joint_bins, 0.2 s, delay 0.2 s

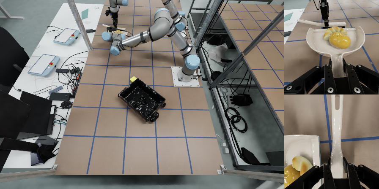R joints 83 -51 73 -112 -80 -2, 746 -281 85, 0 17 -99, -7 -98 -17, 35. L joints -95 -136 -71 -61 42 90, 725 -28 112, -6 -73 -68, -100 8 0, 30. Camera 453 1132 999, -3 -48 -87, -100 -1 3

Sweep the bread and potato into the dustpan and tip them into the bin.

128 127 128 129 128 128 1 128 130 130 124 128 128 0
